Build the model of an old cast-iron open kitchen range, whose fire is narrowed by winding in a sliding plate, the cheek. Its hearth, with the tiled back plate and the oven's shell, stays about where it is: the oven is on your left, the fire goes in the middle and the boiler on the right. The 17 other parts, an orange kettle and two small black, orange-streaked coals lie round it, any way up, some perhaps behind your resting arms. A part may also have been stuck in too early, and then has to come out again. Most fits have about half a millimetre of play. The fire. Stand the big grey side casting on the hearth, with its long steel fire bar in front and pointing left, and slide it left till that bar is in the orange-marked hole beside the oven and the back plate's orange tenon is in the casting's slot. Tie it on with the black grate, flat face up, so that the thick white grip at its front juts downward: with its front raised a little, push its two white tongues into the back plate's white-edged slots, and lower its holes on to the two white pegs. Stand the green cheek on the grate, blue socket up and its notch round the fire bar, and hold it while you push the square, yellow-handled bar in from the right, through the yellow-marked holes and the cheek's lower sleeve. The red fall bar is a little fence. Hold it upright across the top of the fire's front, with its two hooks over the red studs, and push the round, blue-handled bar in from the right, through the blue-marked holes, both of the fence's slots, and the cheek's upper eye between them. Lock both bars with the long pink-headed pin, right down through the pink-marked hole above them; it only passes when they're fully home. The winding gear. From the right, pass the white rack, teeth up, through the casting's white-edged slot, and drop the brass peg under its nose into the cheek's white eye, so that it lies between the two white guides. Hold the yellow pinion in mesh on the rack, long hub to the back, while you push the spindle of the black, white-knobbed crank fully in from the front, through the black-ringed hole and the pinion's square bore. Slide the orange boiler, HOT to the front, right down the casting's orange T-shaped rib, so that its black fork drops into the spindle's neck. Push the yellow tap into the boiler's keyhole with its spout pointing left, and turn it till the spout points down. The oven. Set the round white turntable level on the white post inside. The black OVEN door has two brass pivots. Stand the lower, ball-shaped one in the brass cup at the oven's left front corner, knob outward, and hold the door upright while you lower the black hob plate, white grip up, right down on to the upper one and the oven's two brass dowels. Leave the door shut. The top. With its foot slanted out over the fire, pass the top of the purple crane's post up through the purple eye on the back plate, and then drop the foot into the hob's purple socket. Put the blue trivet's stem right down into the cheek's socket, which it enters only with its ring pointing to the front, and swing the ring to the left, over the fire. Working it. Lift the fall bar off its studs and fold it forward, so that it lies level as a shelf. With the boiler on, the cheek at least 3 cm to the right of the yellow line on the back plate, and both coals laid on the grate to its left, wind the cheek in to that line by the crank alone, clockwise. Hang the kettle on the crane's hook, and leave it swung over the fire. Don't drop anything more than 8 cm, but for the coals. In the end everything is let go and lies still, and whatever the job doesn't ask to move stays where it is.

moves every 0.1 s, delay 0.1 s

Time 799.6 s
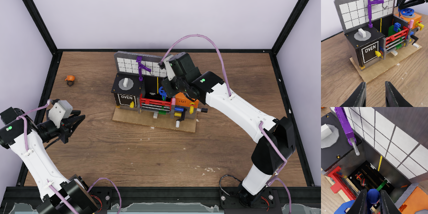C559 R505689387460570559581498558013 L436681347567537564570498428020

R497505497
R497503497
R498500498
R498499499
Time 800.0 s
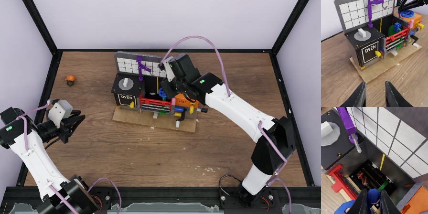C559 R505690386459571558581499559013 L436681347567537564570498428020

hold
hold
R499502498501501502490
R499505498502502503490
R500507498503502504490
